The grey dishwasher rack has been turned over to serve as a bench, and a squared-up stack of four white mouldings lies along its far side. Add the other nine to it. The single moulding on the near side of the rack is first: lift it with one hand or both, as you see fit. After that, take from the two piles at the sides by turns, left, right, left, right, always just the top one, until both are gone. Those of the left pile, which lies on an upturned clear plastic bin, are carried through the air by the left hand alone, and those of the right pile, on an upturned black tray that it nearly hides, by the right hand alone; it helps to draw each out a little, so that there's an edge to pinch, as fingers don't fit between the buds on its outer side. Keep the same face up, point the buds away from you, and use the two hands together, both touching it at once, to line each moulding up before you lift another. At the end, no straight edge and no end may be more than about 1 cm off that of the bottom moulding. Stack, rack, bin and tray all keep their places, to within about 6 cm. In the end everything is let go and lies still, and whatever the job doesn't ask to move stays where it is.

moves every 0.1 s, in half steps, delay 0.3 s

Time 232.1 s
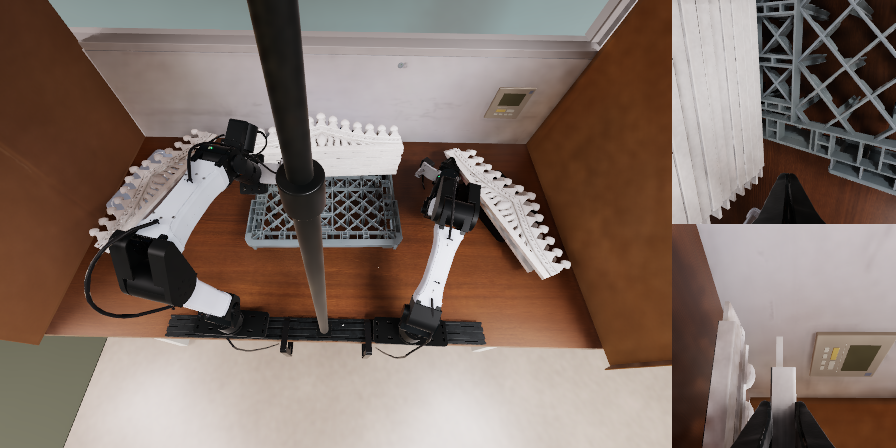C561 R611705430543496590500400496012 L451666377513585551502551414000

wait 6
R500502500
R500506500
R500514500
R500522502
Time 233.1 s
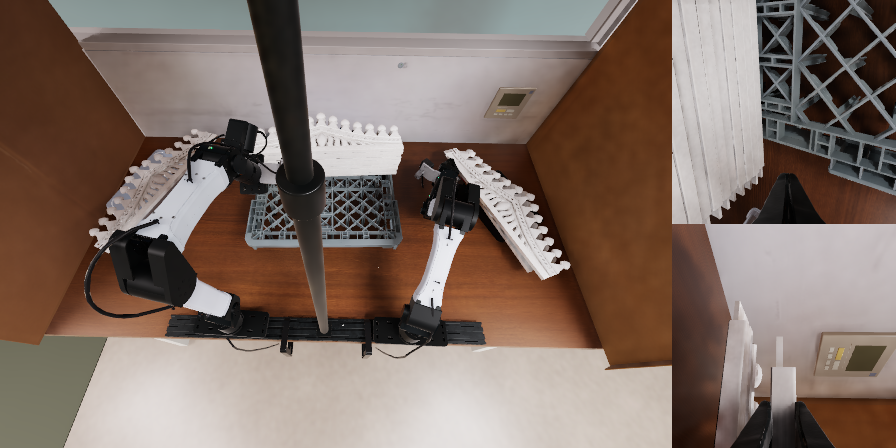C561 R611706429543497590500400496012 L451666377513585551502551414000

R500522502
R500518504
R502504506
R502502504
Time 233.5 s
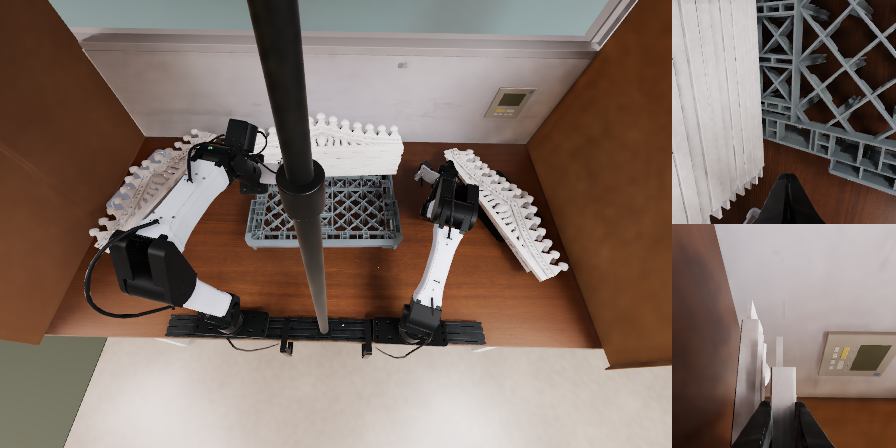C561 R611709429544497590501400497012 L451666377513585551502551414000

R500502504500500500535
R500502504500500500535
R500502504500500502522
R500504502
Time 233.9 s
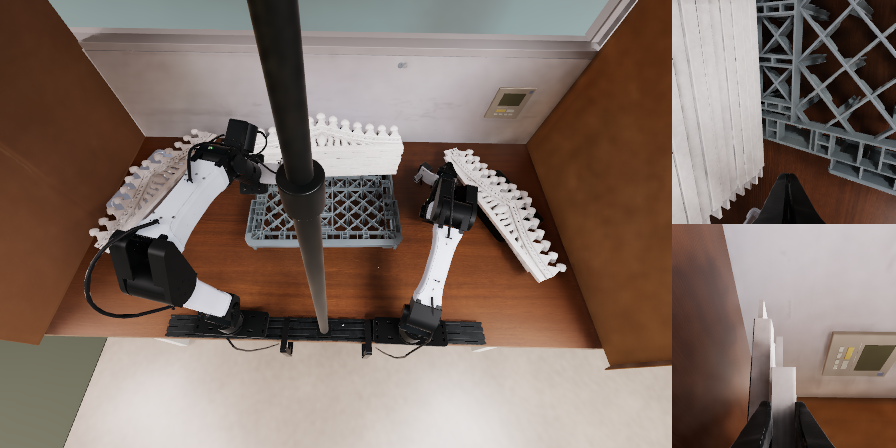C561 R611710429543496590500400496018 L451666377513585551502551414000

R500508500500500506500
R500508500
R489506489
R476504476
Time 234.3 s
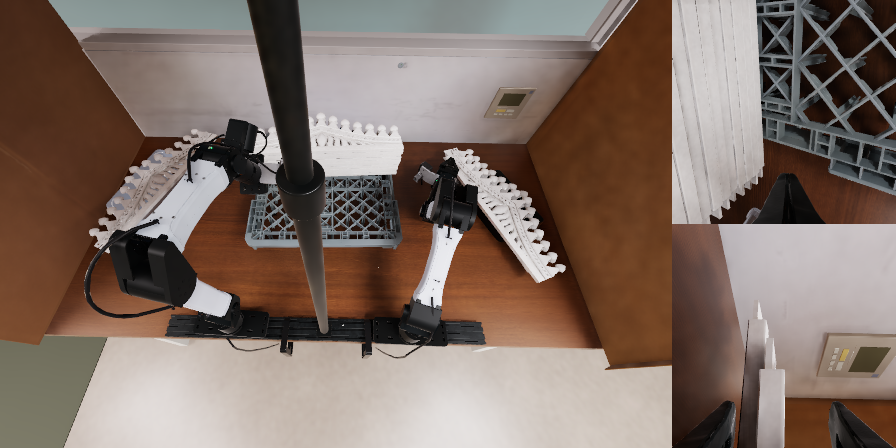C561 R611709429543495590498400496046 L451666377513585551502551414000

R458504457
R445502444
R447478436
R452460430500500502500
R478456422498502500500
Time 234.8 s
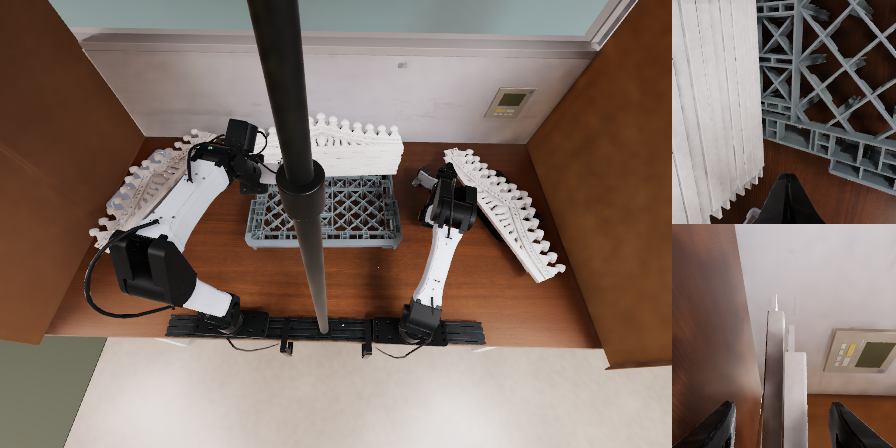C561 R609713425543497590499400497046 L451666377513585551502551414000

R499448416500502498500
R510446421500502496500
R517452416
R519454414498500496500
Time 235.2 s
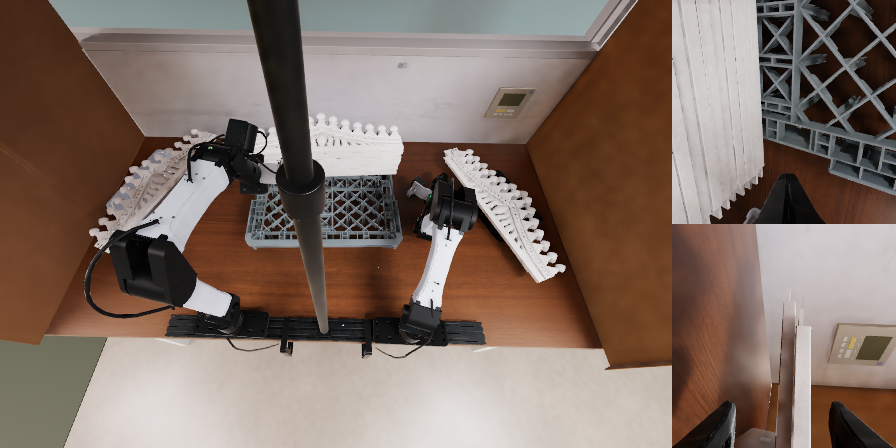C561 R602713413542501591500400501046 L451666377513585551502551414000

R513458419496498496500
R511458419496496494500
R509458417496494494500
R509464419494494497500
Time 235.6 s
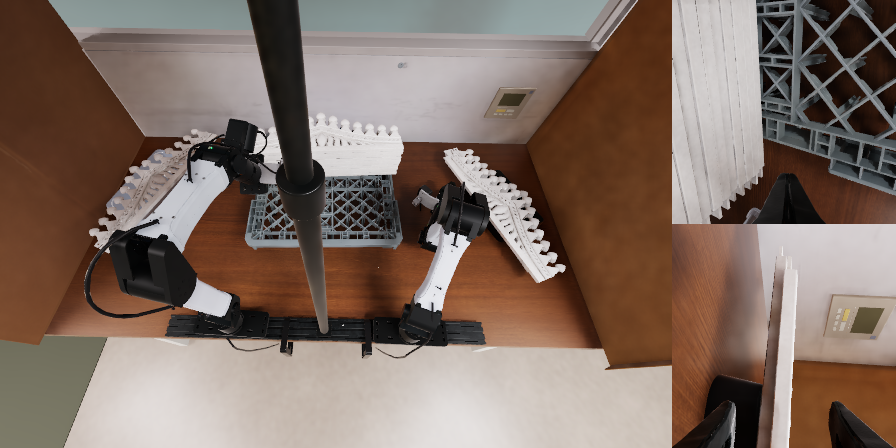C561 R606709399545504589501400503046 L451666377513585551502551414000

R507464419496494496500
R507468417498492496500
R505474419496492496500
R505476419496492498500
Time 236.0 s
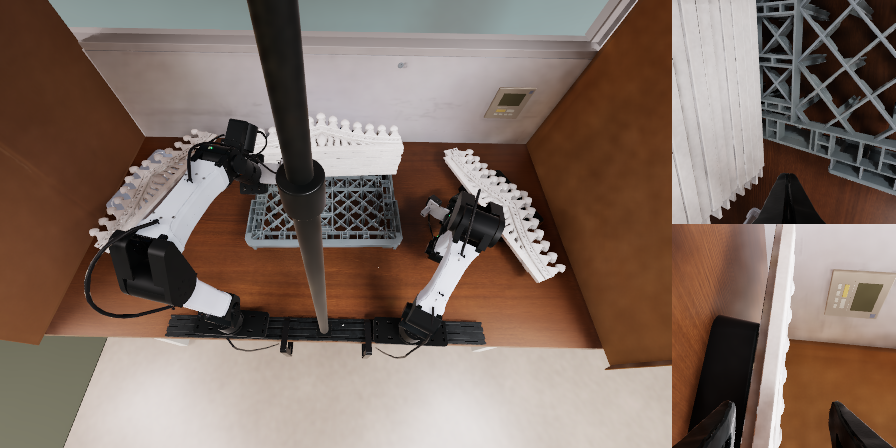C561 R611705384546507589501400507046 L451666377513585551502551414000

R503472419496490498500
R502478422496490498500
R502484422496490498500
R499488420498490500500
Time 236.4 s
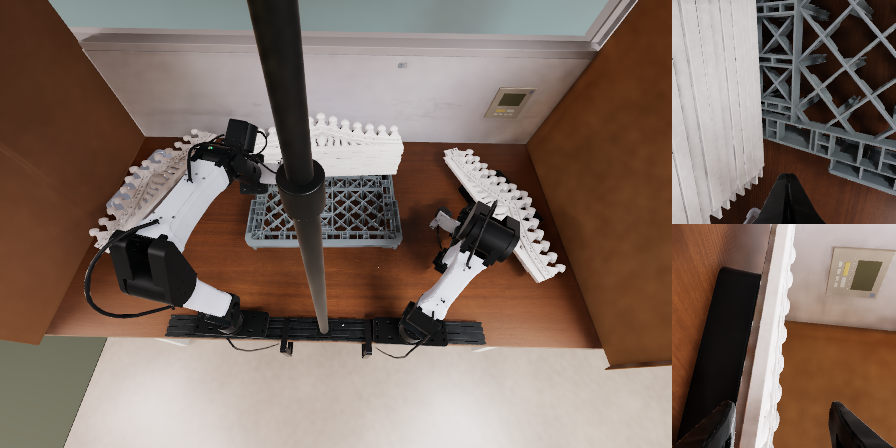C561 R615703370546510588502401510046 L451666377513585551502551414000

R500490422498490500500
R498490424500488500500
R498490424502488500500
R496494426504488500500
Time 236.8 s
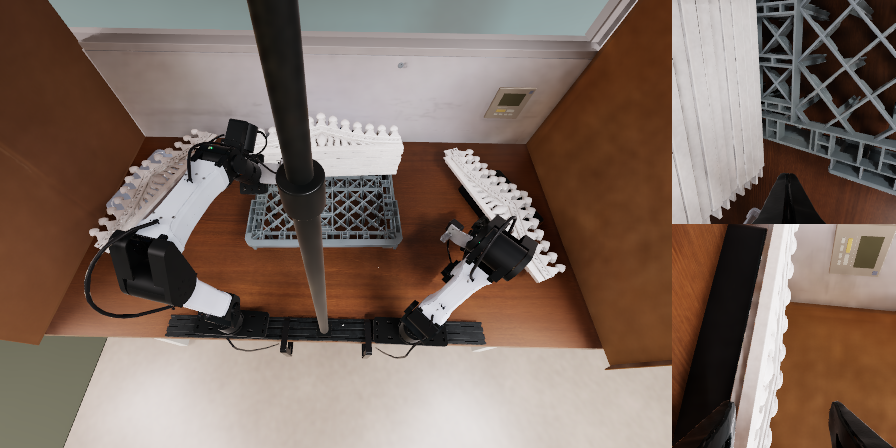C561 R620702358547511588503401511046 L451666377513585551502551414000

R494494428504486500500
R494496428504486500500
R492500432504486502500
R492506432504486504500
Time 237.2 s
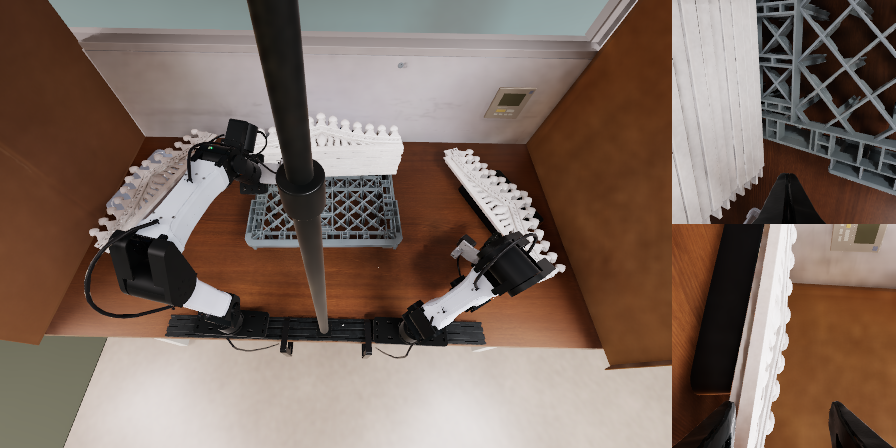C561 R626701343548510587504400509046 L451666377513585551502551414000

R494510432506486505500
R497512436508486505500
R503510438508486503500
R505506437508486503500
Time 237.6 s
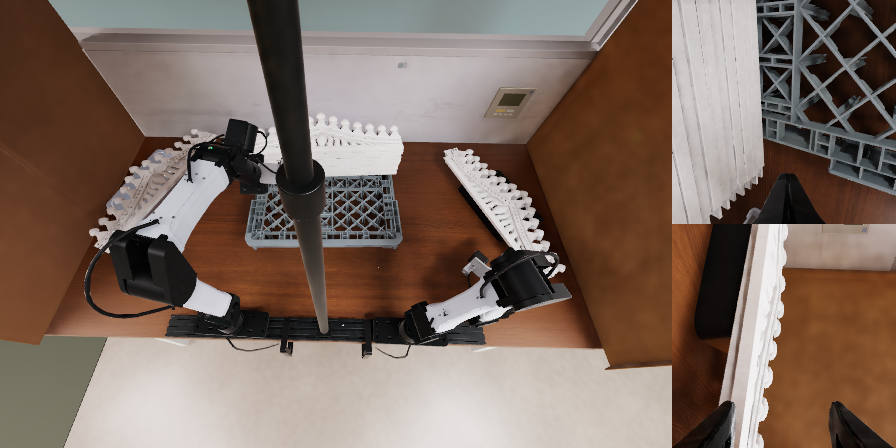C561 R630701331548508588505400506046 L451666377513585551502551414000

R507504439508488501500
R507506439508488501500
R509510437510488501500
R507508443508488499500
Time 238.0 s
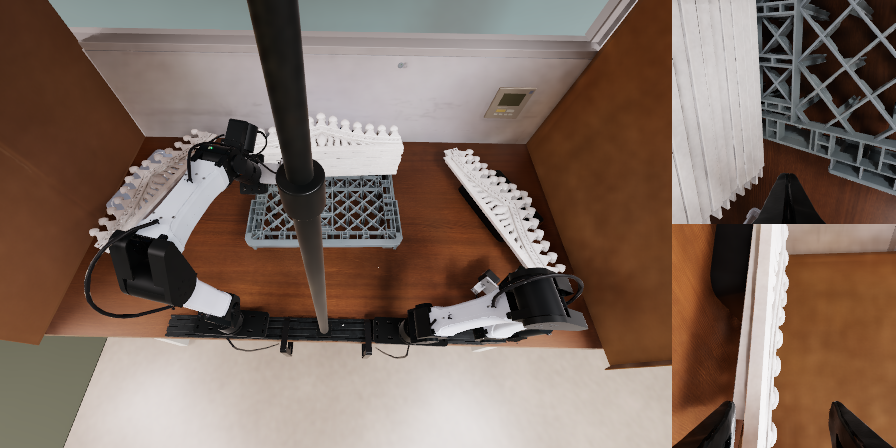C561 R635703317547504588507400501046 L451666377513585551502551414000

R514512479506488500500
R521514510504490500500
R529522536502492502500
R534524551501494508500
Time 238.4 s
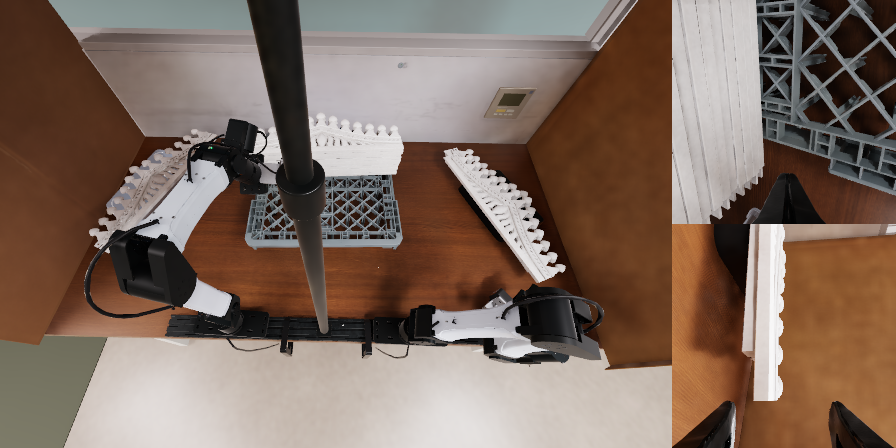C561 R640704307547501588508400497046 L451666377513585551502551414000

R524516542501498508500
R527512536501502508500
R527512532501504508500
R525508530500504506500
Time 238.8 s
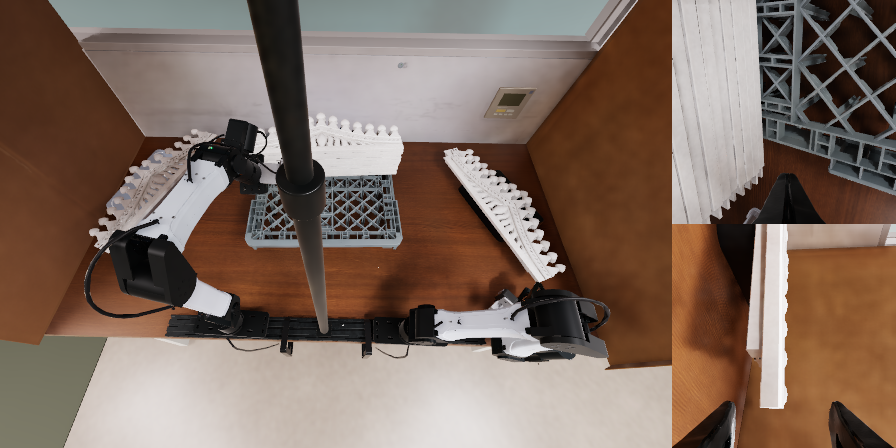C561 R645707311542500591505400497046 L451666377513585551502551414000

R520506528500504506500
R518504525502504506500
R516504525502502506500
R514504523504502506500
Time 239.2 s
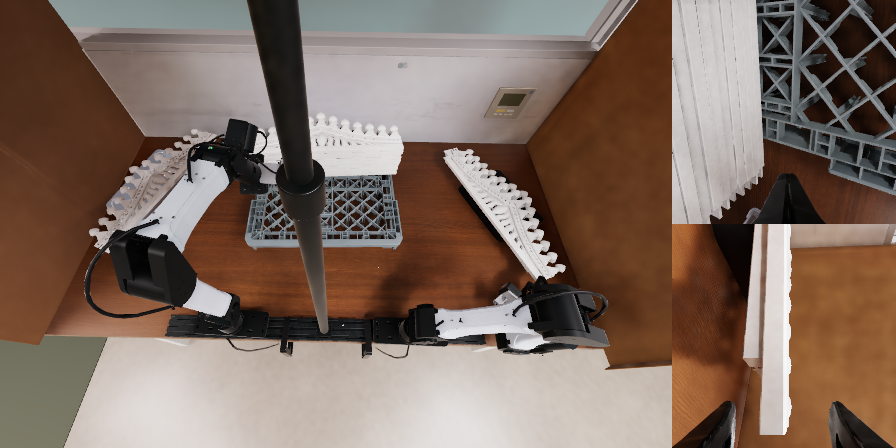C561 R650708315542500591505400498046 L451666377513585551502551414000

R507502517502502506500
R505504518503502508500
R507502517502502506500
R510502519502502506500
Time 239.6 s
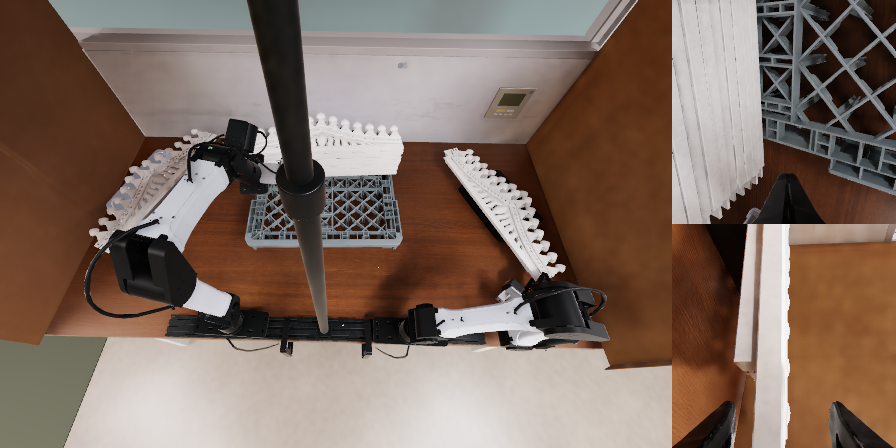C561 R653708318542499591505400497046 L451666377513585551502551414000

R508504519500502506500
R503504516500502506500
R501504512
R499504508
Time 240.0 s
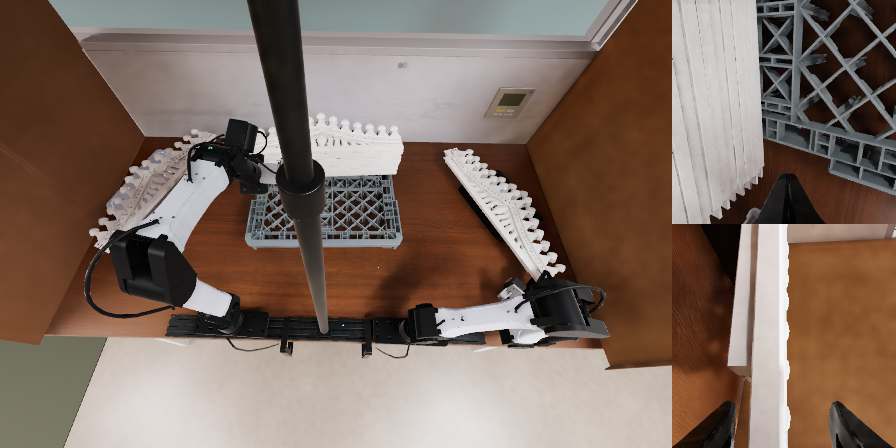C561 R655708319542499591505400496046 L451666377513585551502551414000

R499504508
R497504508500502506500
R497504508
R497504508
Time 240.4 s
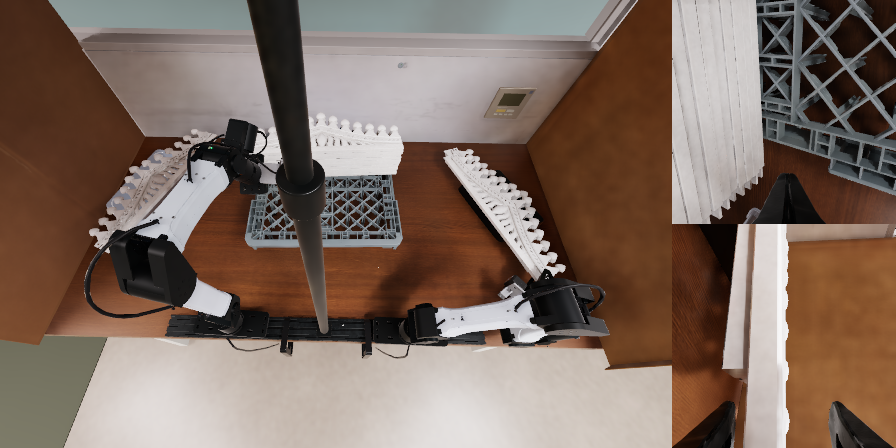C561 R655708320543499590505400496046 L451666377513585551502551414000

R496502504
R496502502
R496502500
R494500500
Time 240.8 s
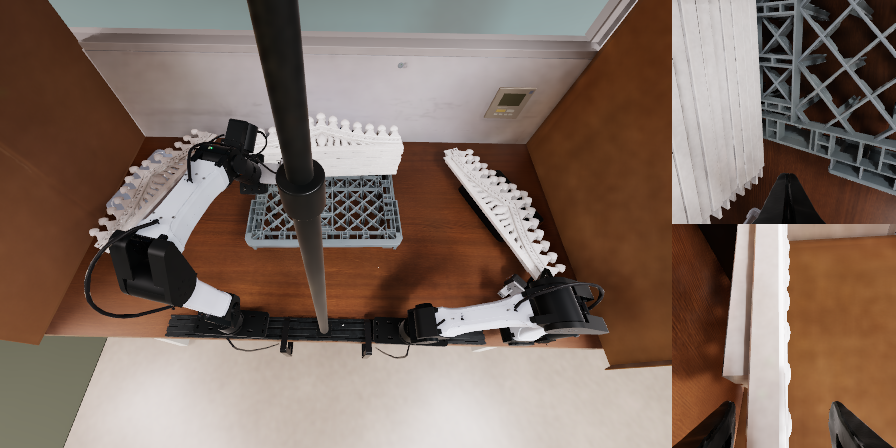C561 R655708321543499590507400496046 L451666377513585551502551414000

R494500500
hold
hold
hold
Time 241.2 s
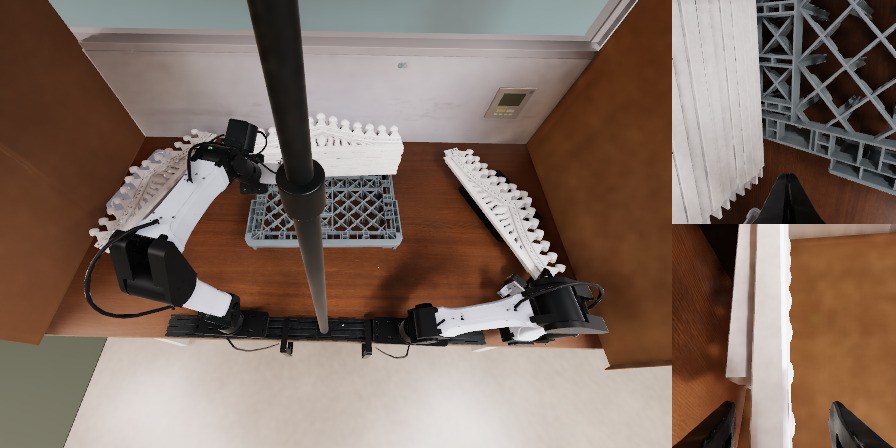C561 R655709321544500590508400496046 L451666377513585551502551414000

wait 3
R500496500500498498463
R500496500500498498463
R500496500500498498484
hold
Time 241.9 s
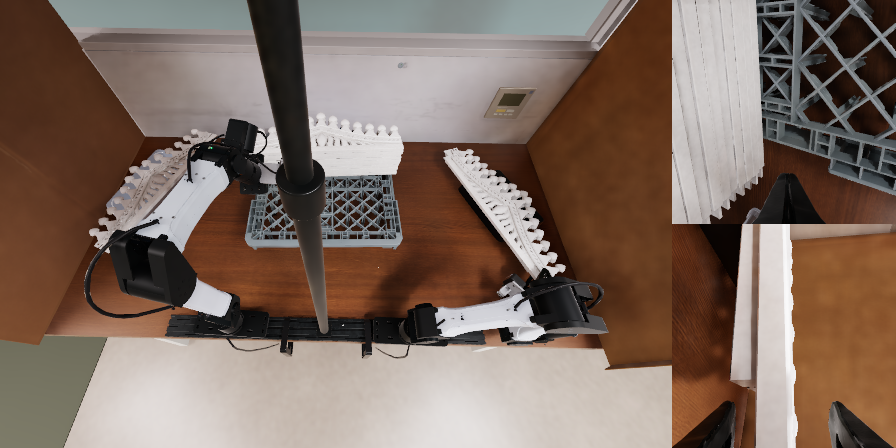C561 R655709321544500590508400496036 L451666377513585551502551414000

hold
hold
R500478500504500498490
R500458500506500498490
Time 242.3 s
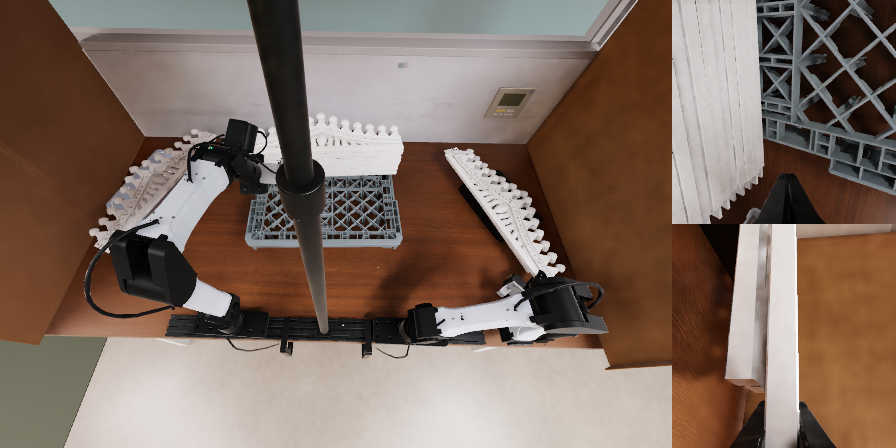C561 R655709321544500590508400496013 L451666377513585551502551414000

R500436500508500497490
R500420500508500497490
R498396502510498497490
R494382504514498497490
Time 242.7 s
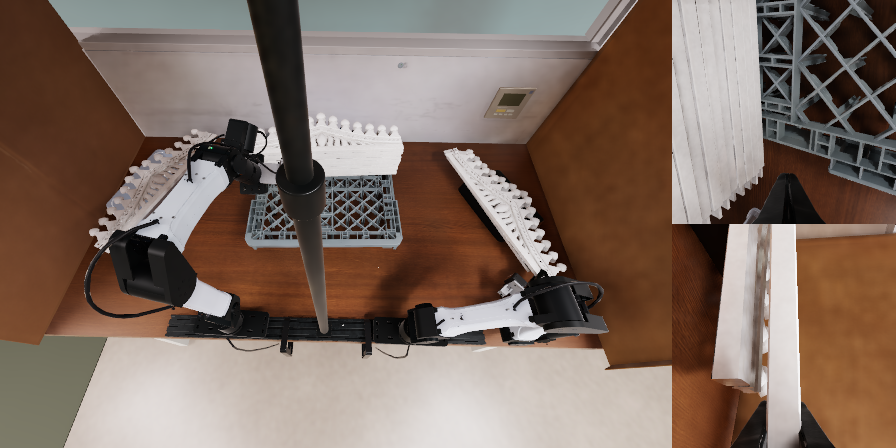C561 R655706321544499590506400496012 L451666377513585551502551414000

R489370507516496499490
R485368511518494503490
R483364513522494504490
R485366513525494506490
